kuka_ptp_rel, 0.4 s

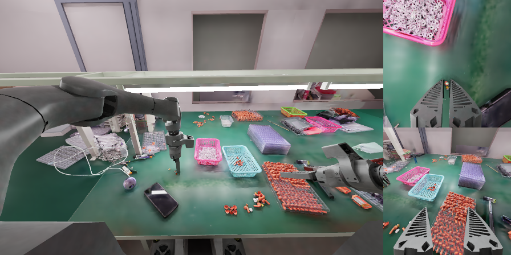R joints -129 -42 57 -137 51 -65 22, 166 -420 131, 71 18 -68, 25 -97 0, 118. L joints -9 22 113 -76 -44 55 -50, 301 105 15, 0 -2 -100, -98 -18 1, 19. Base. Camera -242 24 570, 88 0 -47, 0 -100 -1

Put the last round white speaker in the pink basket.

L: PTP_REL {A1 0.25, A2 -0.04, A3 -0.01, A4 0.18, A5 0.10, A6 -0.16, A7 0.17}
L: GRIP(8.8)
